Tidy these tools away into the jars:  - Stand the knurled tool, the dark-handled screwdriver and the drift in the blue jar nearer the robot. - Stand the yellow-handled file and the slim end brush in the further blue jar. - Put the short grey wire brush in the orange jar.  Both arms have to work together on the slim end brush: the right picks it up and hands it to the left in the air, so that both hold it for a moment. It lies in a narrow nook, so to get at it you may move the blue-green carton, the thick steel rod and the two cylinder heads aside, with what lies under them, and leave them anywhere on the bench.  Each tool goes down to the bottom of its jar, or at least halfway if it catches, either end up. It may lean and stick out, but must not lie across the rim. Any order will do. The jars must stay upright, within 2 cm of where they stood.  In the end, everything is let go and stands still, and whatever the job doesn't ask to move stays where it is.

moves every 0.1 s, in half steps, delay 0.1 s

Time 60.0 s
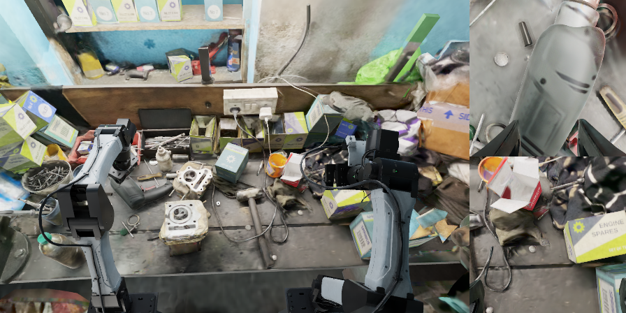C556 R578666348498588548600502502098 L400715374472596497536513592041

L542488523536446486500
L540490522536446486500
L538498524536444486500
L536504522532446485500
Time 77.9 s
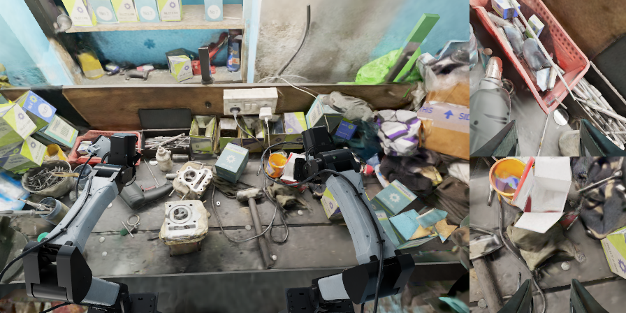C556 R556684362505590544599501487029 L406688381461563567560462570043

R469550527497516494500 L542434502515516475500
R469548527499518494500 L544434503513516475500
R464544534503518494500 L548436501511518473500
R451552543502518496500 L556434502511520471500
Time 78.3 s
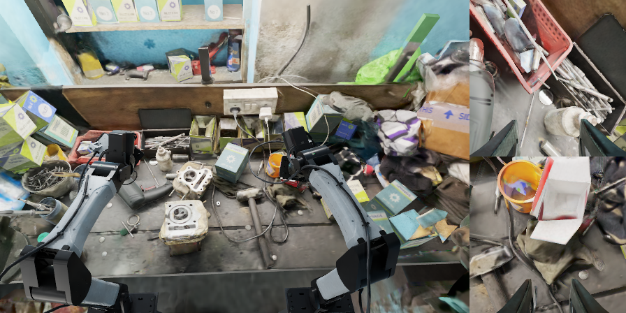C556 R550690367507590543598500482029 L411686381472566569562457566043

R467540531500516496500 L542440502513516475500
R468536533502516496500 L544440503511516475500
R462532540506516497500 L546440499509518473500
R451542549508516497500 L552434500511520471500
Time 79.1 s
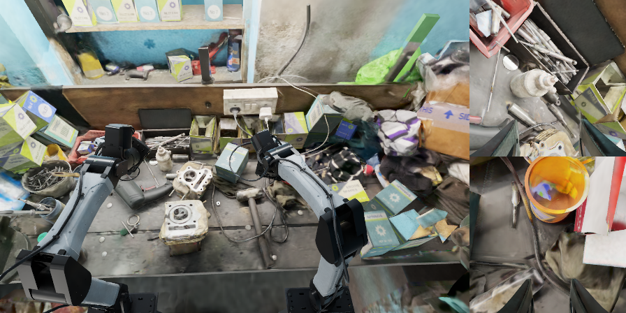C556 R534707378514590541596498471029 L425680381500570571563444555043

R470538535504512496500 L544444499508516477500
R474540535504510496500 L544446499507516477500
R477534542508510497500 L542450498505516476500
R475538546508508497500 L542446500507516477500
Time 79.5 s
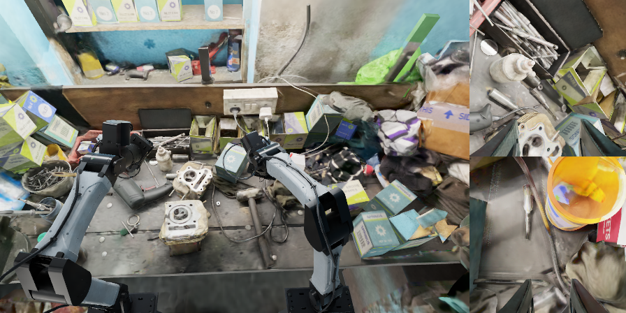C556 R529715384516590541594498467029 L431675381512569571561438549043

R478538536505508494500 L538454500506514479500
R484528535506506497500 L530458499504512482500
R486516535510506497500 L524458501504508484500
R491512531510504499500 L520458502505506486500
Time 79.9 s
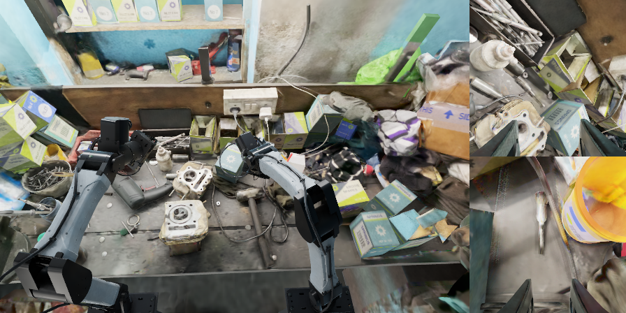C556 R526721389517589542594499465029 L435672381522568570560434545043

R493510527508504497500 L516460502507506489500
R495510524506504497500 L514462499505504490500
R498508520506504497500 L512464499505502492500
R501508512504502496500 L508472499505502492500
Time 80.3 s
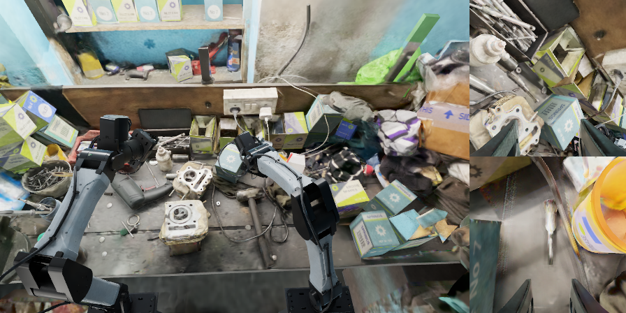C556 R525723392516588544593500464029 L437671381526567570559432543043

R504510504503502494500 L506482499503502494500
R506514499499502494500 L504488496501500494500
R508516499499502494500 L502488498
R506516499499502494500 L502488498
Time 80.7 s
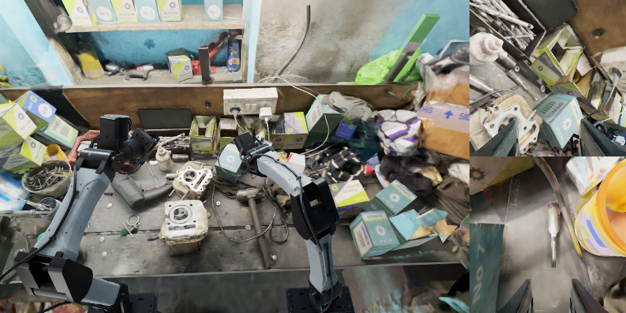C556 R524723392516588545593501464029 L437671381526567570559431543043

R506516499499502494500 L502488498
R508516499499502494500 L502490498
R508514499499502494500 L502490498
R506516499499502494500 L502490498
R506514499499502494500 L500490498
R504512498 L500490498
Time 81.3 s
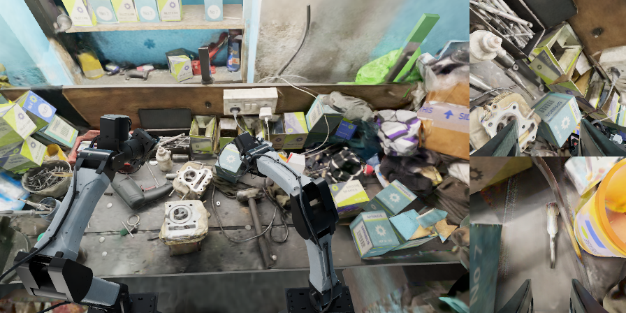C556 R525724392517588544593500464029 L438671381527566569558431543043

R502506498 L500490500
L498490500
L498490500
L498490500
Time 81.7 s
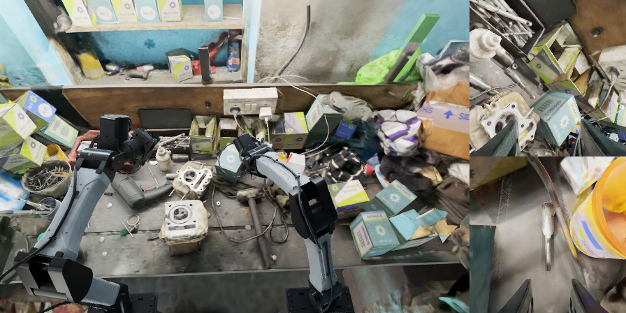C556 R526725392519588544593498463029 L438670381528566569557430544043

L498490500
L498492500
L500492500
L500494498
L500496500
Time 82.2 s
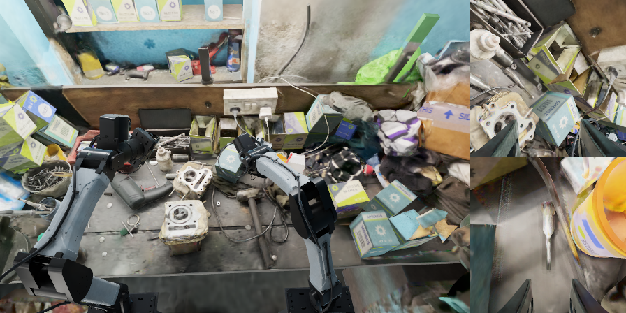C556 R525725392519588544593498463029 L438670381528566570557430543043

L498498500
hold
R502526498495502506500
R502546496493502509500
R503550492491502509500
R502546500493502509500
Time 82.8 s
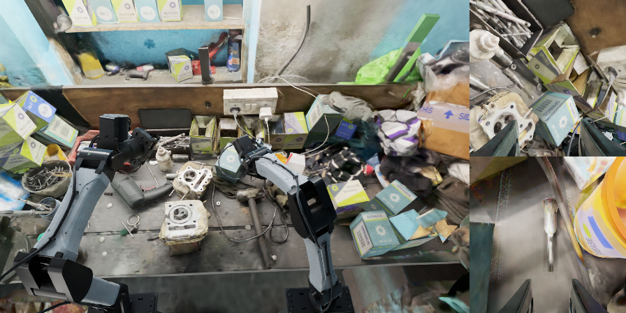C556 R525728392518588544593499463029 L438670381528566570557430543043

R499534512497502508500
R500528516499502506500
R504524515
R506518515
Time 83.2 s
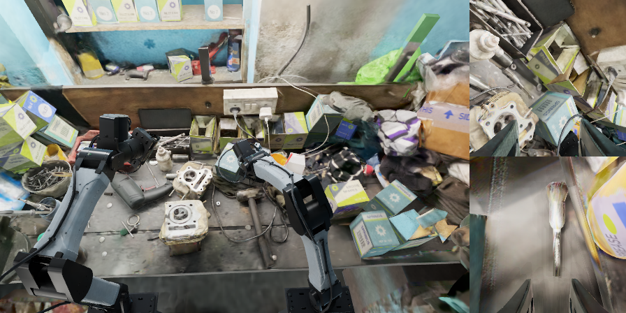C556 R524736392517589542593500463029 L438670381528566570557430543043

R508512515
R508510515
R506508517
R506504515
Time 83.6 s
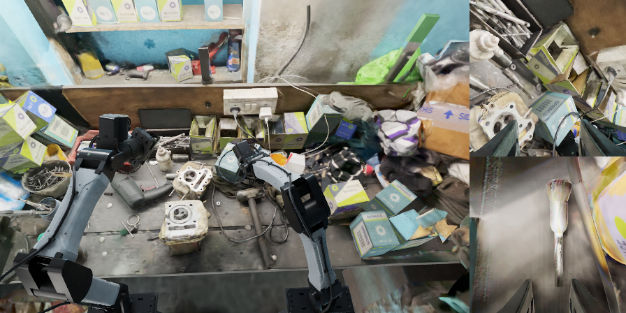C556 R524739393517589542593500463029 L438669381528566570557430543043

R504502517
R506504517
R504504515
R504504515
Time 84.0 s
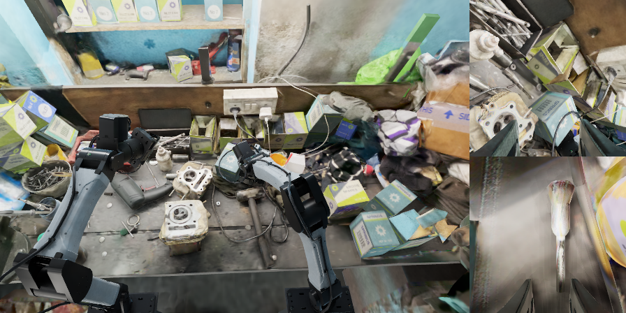C556 R524739394517589542593500463029 L438669381528566570557430543043

R507504513
R505504513
R505504511
R505504511
R505504509
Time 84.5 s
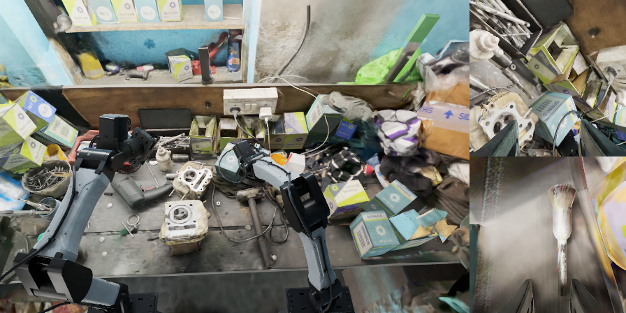C556 R524739395516589543593501462028 L438669381528566570557430543043

R504504504
hold
hold
hold
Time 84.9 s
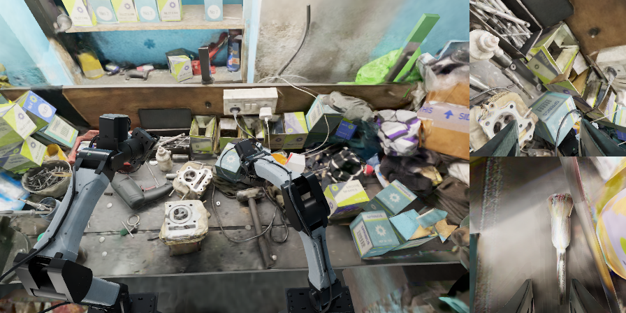C556 R525739396516589542592502462028 L438669381528566570557430543043

R500504498
R502504496498500502484
R504504496498500500484
R503504494498500500492
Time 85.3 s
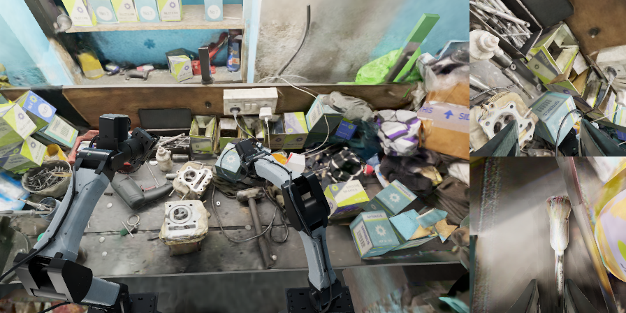C556 R525739396516589542592502462021 L438669381528566570557430543043

R499504494
R499504494498500500487
R499504494498500500487
R499504494
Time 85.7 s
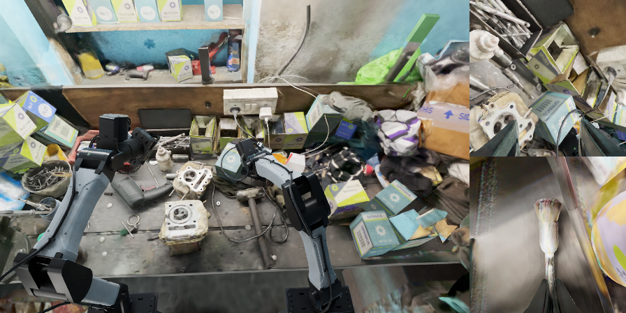C556 R526739396516589542592502461005 L438669381528566570557430543043

R499504492
R499504494
R495484491502488502496
R493464491504476502496
R489456487504462502496
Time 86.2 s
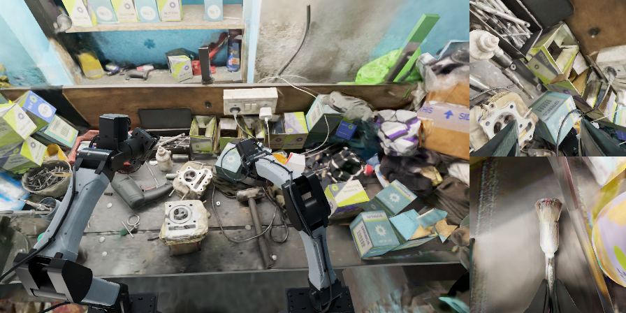C556 R526739396515589543593502463005 L438669381528566570557430543043

R487446487504450500496
R483426488510448497496
R479406490517450492496
R483394490512454483496
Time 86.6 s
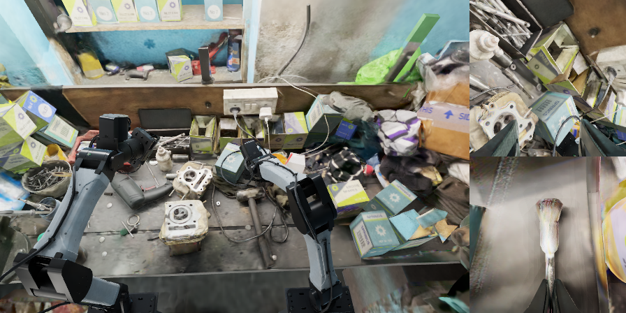C556 R525739393507590542599501483005 L438669381528566570557430543043

R491386493507460473496
R492386495501460468496
R489382509506462466496
R496384516508462465496
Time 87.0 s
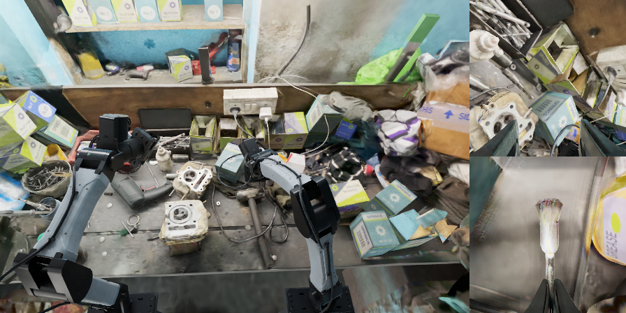C556 R525731387510593535599487505005 L438669381528566570557430543043

R504396515506462462496
R513410513504462462496
R517420514502462460496
R518426516502462460496
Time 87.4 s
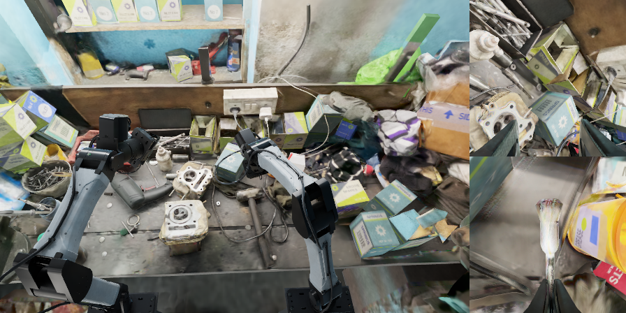C556 R527720387519593532593472524005 L438669381528566570557430543043

R518424518502460460496
R518426520502460460496
R520428520502460460496
R520430522500460460496
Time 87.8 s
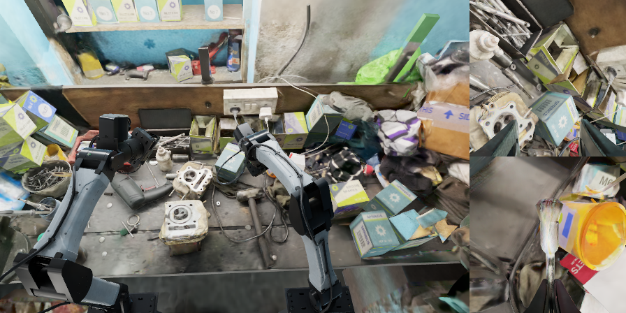C556 R531714387530591529580459543005 L438669381528566570557430543043

R522432522500458460496
R522432524500458462496
R524434523498458462496
R524436525496458461496
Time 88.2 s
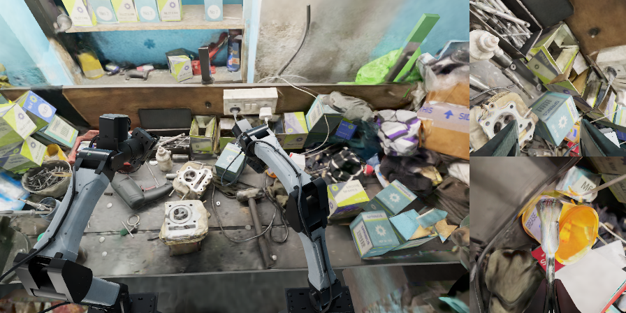C556 R534709388539587530562451561005 L438669381528566570557430543043

R526438525496458459496
R528440525496460459496
R532438523494460459496
R531440525492462461496
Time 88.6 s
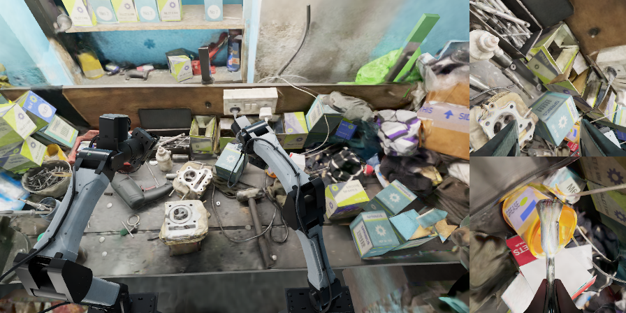C556 R536705391546583532540448576005 L438669381528566570557430543043

R530442525492462461496
R533446526490464461496
R538448524488464459496
R540452524488466459496
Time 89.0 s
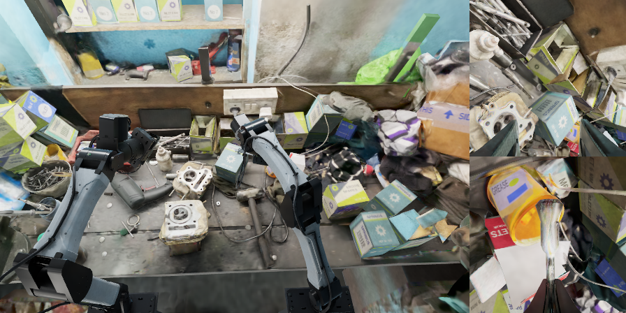C556 R539702393553578534516452586005 L438669381528566570557430543043

R540454522486466458496
R540460520484468458496
R538462518482470460496
R531462513489478469496
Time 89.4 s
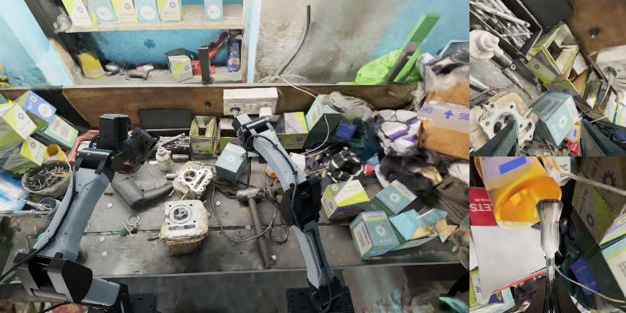C556 R543701396560573534493462592005 L438669381528566570557430543043

R527466513495482475496
R525466511496486479496
R527470507494488477496
R525476507496490481496
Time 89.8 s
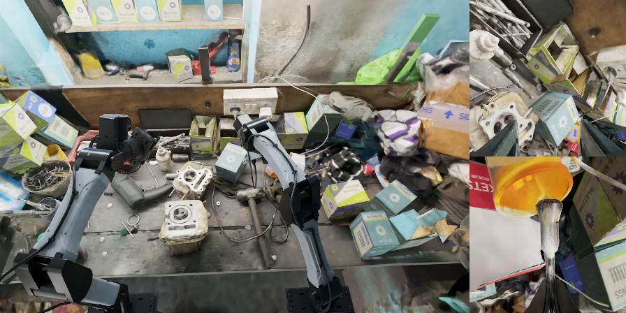C556 R546702396563570533481472594005 L438669381528566570557430543043

R521482508500492484496
R520484504501494486496
R516478504505498488496
R516466504507498491496
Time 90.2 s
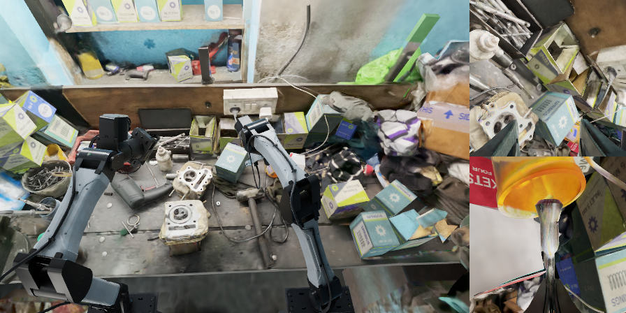C556 R547704397565569532476478595005 L438669381528566570557430543043

R514460505509500491496
R514460505509500493496
R511460507511500493496
R510466505511500495496
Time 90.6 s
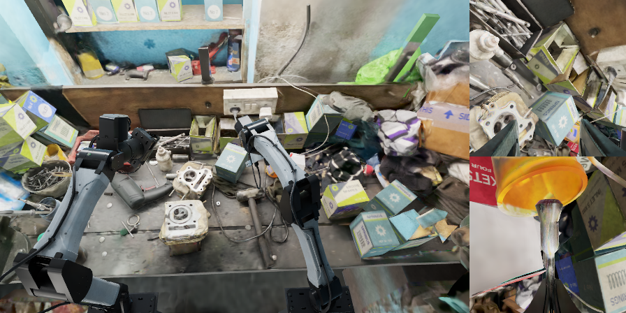C556 R548704397566567533476478594005 L438669381528566570557430543043

R508472503508500497496
R504476500
R504478498
R500480500
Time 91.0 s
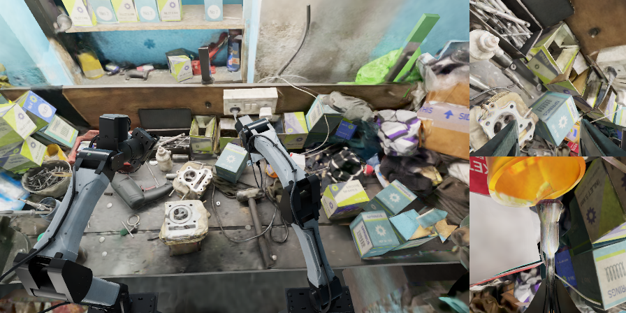C556 R549702398568565534475477594005 L438669381528566570557430543043

R500482500
R500486500
R498490500
R500496498
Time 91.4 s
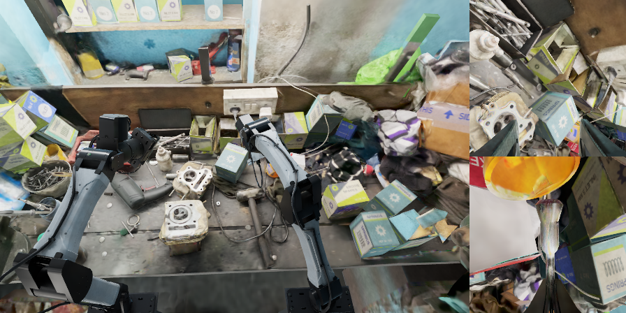C556 R549700398568565535475476594005 L438669381528566570557430543043

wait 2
R500504498
R498504498
R500504498
R498504500
R498504498
R498504500
R498504500
R498504500
R498504500
R498524500492496497496
R496544502486494495496
